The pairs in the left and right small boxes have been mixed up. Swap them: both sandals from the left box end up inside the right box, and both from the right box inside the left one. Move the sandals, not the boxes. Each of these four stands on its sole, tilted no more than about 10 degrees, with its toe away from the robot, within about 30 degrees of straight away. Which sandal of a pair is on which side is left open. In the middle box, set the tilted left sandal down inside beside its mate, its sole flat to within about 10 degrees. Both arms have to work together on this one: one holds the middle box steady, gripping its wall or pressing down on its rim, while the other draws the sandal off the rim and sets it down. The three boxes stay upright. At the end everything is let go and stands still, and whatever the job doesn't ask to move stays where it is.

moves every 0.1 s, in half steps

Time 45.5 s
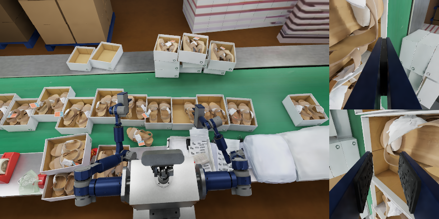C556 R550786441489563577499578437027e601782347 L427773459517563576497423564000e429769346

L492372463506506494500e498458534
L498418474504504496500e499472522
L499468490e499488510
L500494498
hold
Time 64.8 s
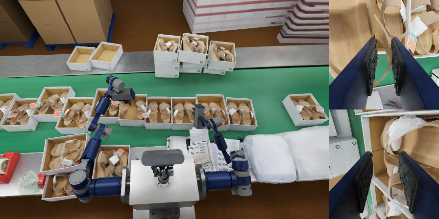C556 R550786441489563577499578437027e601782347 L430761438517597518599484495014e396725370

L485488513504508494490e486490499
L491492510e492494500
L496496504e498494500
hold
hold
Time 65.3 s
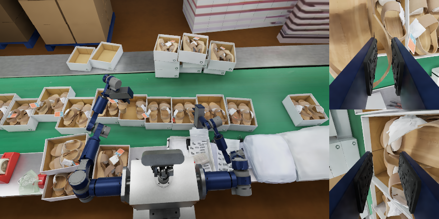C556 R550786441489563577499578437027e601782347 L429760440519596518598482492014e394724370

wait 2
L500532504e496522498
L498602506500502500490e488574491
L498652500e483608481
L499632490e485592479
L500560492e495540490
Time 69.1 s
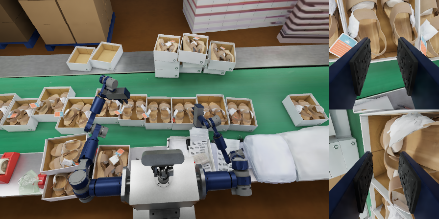C556 R549788445489563577500578437027e601782347 L422765443519596518598482490028e391725369

R495512518
R497512516
R497508512
R497506510
R497508512
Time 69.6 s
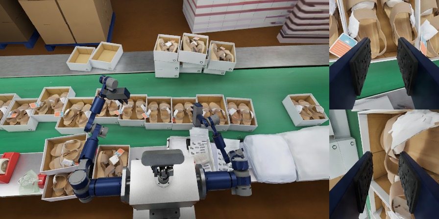C556 R549791449489563577500578437027e600782347 L422765443519596518598482490028e391725369

R497508510
R498506508
R498506508
R498506508
R500506508
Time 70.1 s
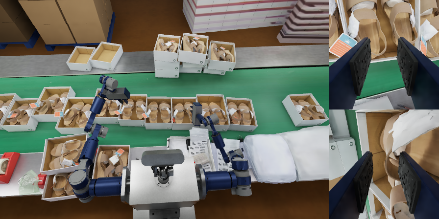C556 R548793451489563577500578437027e599782347 L422765443519596518598482490028e391725369

R500506508
R498504506
R498504506
R500506506
R498506506
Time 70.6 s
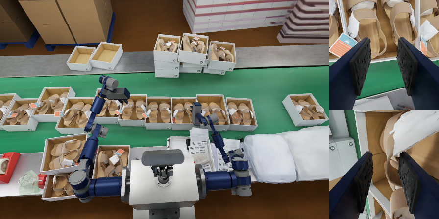C556 R548794453489563577500578437027e598782348 L422765443519596518598482490028e391725369

R498504508
R498504506
R498504506
R500504506
R500502504
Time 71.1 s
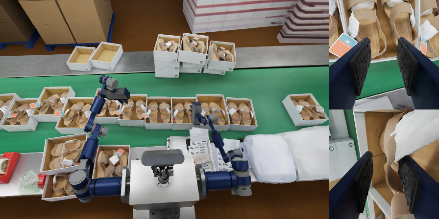C556 R548795454489563577500578437027e598782348 L422765443519596518598482490028e391725369

hold
hold
hold
R500500500500498500472
R500500500500498500472
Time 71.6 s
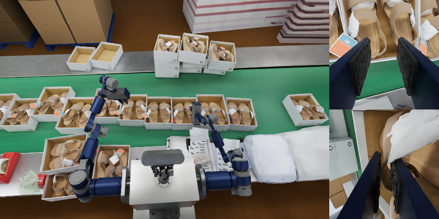C556 R548796454488563577501577437010e598782348 L422765443519596518598482490028e391725369

R500500500500500500491
R500500500500500500491
R500500500500500500491
R500488498
R500478496
R500472496
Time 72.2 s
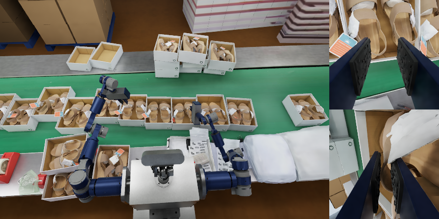C556 R548793453488563576501577436010e598781349 L422765443519596518598482490028e391725369

R500470496
R498472498
R498472498
R500470496
R500480498
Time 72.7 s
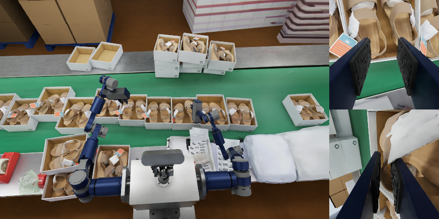C556 R548786453489563576501577436010e597779352 L422765443519596518598482490028e391725369

R500480500
R500474500
R498470502
R498470502
R500470500
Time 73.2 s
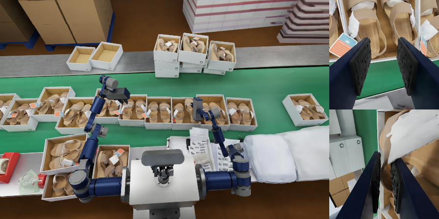C556 R548780453488563576501577436010e596776356 L422765443519596518598482490028e391725369

R500470500
R500472500
R500480500
R500480502
R498474502
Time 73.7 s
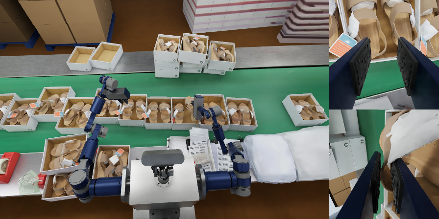C556 R548773453489563576501577436010e595773359 L422765443519596518598482490028e391725369

R498470500
R500470500
R500470500
R500470500
R500470502
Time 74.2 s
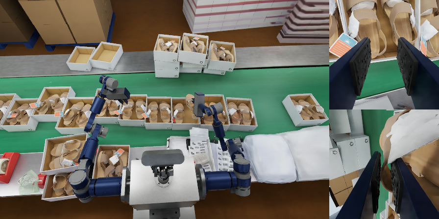C556 R548765453488563576501577436010e594768363 L422765443519596518598482490028e391725369

R498478502
R498480500
R500474500
R500470500
R500470500
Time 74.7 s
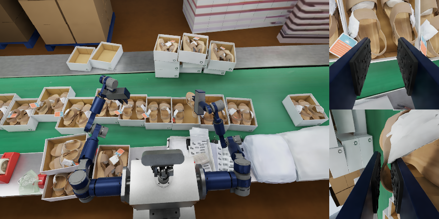C556 R548759453489563576501577436010e593764366 L422765443519596518598482490028e391725369

R500472502
R498472502
R500470500
R500478500
R500490500
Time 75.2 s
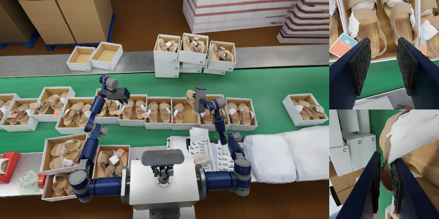C556 R547753453488563576501577436010e591760369 L422765443519596518598482490028e391725369

hold
hold
hold
R468506496500492500491e488502499
R385520479496472500491e454506497
R289532447494450500491e412506495
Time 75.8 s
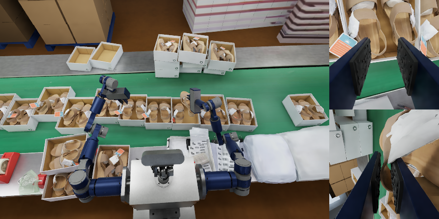C556 R530756450478565573511576436010e585761368 L422765443519596518598482490028e391725369

R219532407496434500491e385506485
R188518363498426502491e369498476
R317504407500456502491e421496483
R332492390502458504491e425492477
R281486343506442502491e402486468
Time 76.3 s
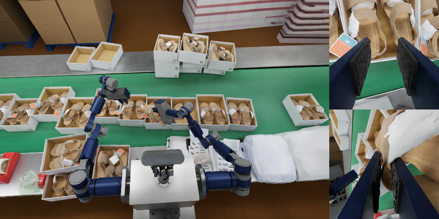C556 R467759419443564551542576450009e560760364 L422765443519596518598482490028e391725369

R300480332506446504491e410482467
R386482393506468502492e445488477
R458492457502488500492e479494491
R492498494
hold
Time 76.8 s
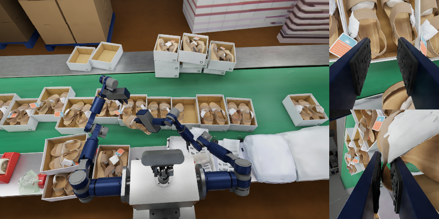C556 R446756401433563540550578461009e548758359 L422765443519596518598482490028e391725369

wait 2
R500510498498500502492
R500522498498502502492
R502528498496504502492
R502530498496504500492
R502530500496504500492
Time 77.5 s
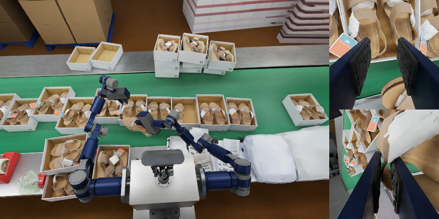C556 R446762400433563540548577458009e549761357 L422765443519596518598482490028e391725369

R500528500496504502492
R500524498
R502526498496502500492
R500528500
R500528500
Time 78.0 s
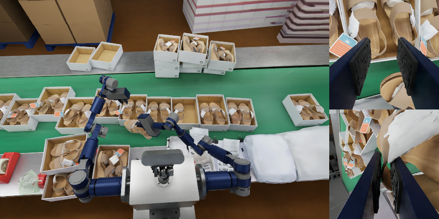C556 R446769400434564539547576455009e551765355 L422765443519596518598482490028e391725369

R500528498
R502528498498502502492
R502528500
R500526500
R500526500
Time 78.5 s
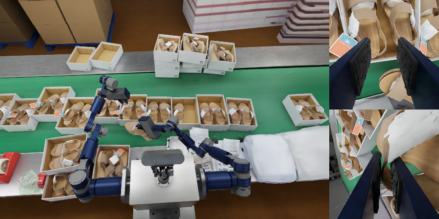C556 R446777400433563539546576454009e553770353 L422765443519596518598482490028e391725369

R500528500
R500528498
R500528500
R500528500
R500526500
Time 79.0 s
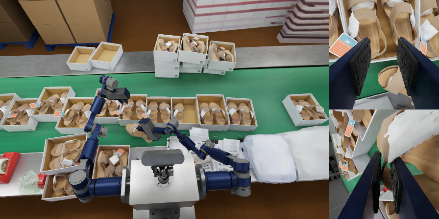C556 R446784400433564539546576454009e555773351 L422765443519596518598482490028e391725369

R500524500
R500516500
R500514500
R500516500
R500518498
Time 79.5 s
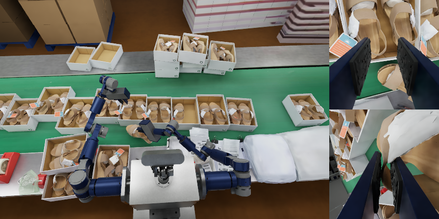C556 R446788400433563539545576454009e557775349 L422765443519596518598482490028e391725369

R500516498
R500514500
R500512500
R500510500
R500510500
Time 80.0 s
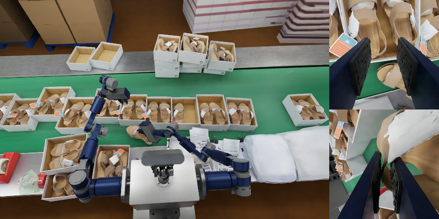C556 R446792399433564539546576454009e558776348 L422765443519596518598482490028e391725369

R500510500
R500508500
R500508500
R500508500
R500508500
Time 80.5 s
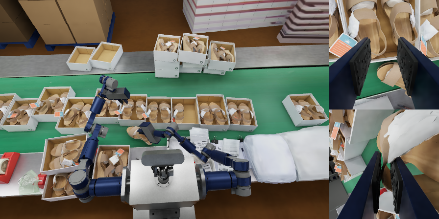C556 R446794400434564539546576454009e558777348 L422765443519596518598482490028e391725369

R500508500
R500510500
R500510500
R500508500
R500506500
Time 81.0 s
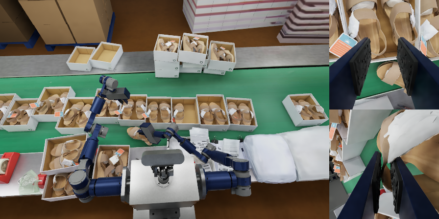C556 R446797400434564539546576454009e559778347 L422765443519596518598482490028e391725369

R500504498
hold
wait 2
R502500500498500500519
R502498500498500500519
R508490496500500500507
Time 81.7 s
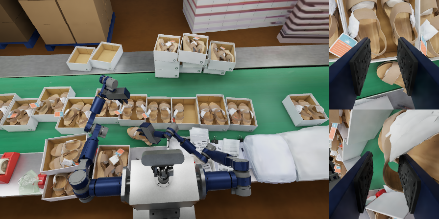C556 R446796400433563539545576454027e559778347 L422765443519596518598482490028e391725369

R514482493
R517480491
R517480491
R515480491
R515480491
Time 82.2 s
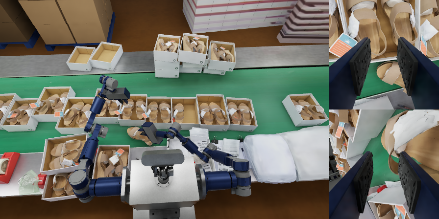C556 R450790397433563539545577455027e561778348 L422765443519596518598482490028e391725369

R517480491
R510488495
R504486498
R504478498
R504474498
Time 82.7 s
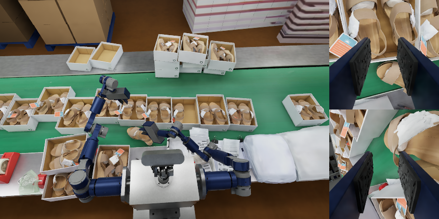C556 R453786396433563540545577454027e561777349 L422765443519596518598482490028e391725369

R504472498
R504472498
R502472498
R502474498
R502480498
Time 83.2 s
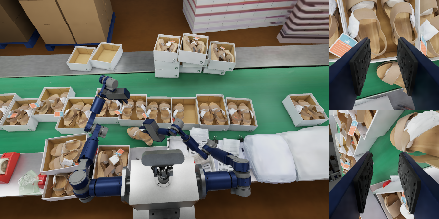C556 R453778396433563540545577454027e559774352 L422765443519596518598482490028e391725369

R502490498
hold
hold
hold
R526510528500510498500e510504501
R595530590500536494500e538516500
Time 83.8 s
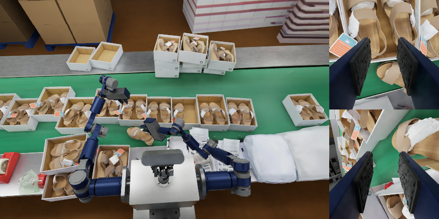C556 R455777398434563541544577454027e559774352 L422765443519596518598482490028e391725369

R681548651505566490500e570530498
R750550673509582488500e593536492
R781538655513584489500e599532488
R752518609513572491500e585524485
R667504560510546493500e555512491
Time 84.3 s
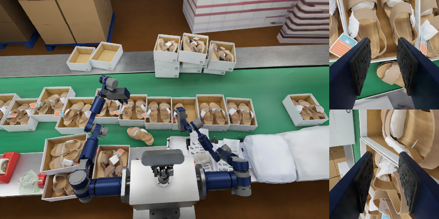C556 R521787437486561578510579440027e582781350 L422765443519596518598482490028e391725369

R565500520504516496500e522504495
R512500503
hold
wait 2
R500508508
R499516518
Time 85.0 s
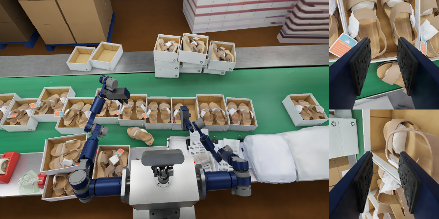C556 R525787440489560579508580440027e584782349 L422765443519596518598482490028e391725369

R499516522500498500500
R499514520
R499514518
R499512516502498500500
R499510512
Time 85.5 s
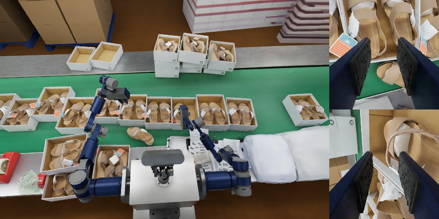C556 R525791444488560579509580441027e585782349 L422765443519596518598482490028e391725369

R499510512
R499508512
R499508510
R499506510
R499506510
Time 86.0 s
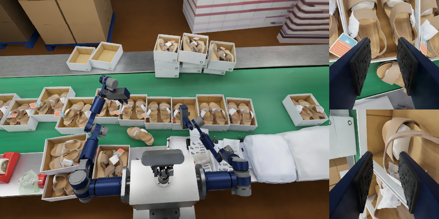C556 R525794447488560579509580441027e585782349 L422765443519596518598482490028e391725369

R498506508
R498504508
R500504508
R500506506
R500504506
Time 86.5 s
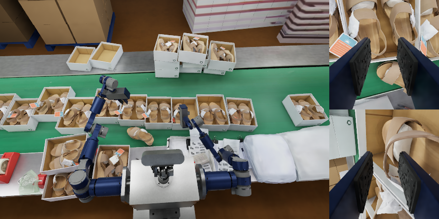C556 R525795449488560579509580441027e585782350 L422765443519596518598482490028e391725369

R500504506
R498504508
R500504508
R500504506
R500506506
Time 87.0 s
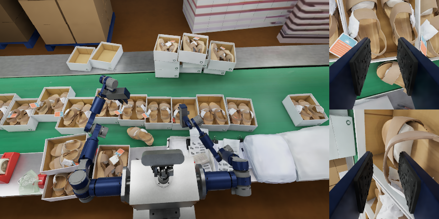C556 R524796451488560579509580441027e584782350 L422765443519596518598482490028e391725369

R500504508
R498502504
hold
hold
hold
R500500500500498500473
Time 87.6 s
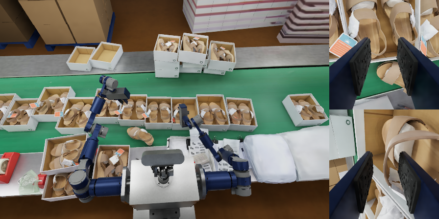C556 R524797451487560579510580441017e584781350 L422765443519596518598482490028e391725369

R500500500500498500473
R500498500500500502493
R502500500500500502493
R500500500500500500493
R500488500
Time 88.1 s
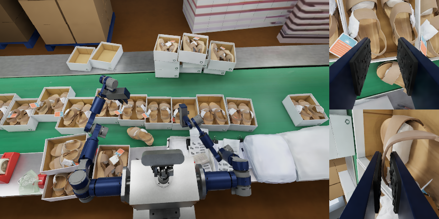C556 R524797451487560579509580440008e585781350 L422765443519596518598482490028e391725369

R502476500
R500484500
R498494502
hold
hold
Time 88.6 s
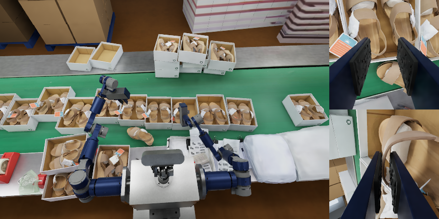C556 R524795451487561579510580440007e585780351 L422765443519596518598482490028e391725369

hold
R512500501500498500493
R524500501498496498493
R530500502498494498494
R528500502
R528500502500496498493
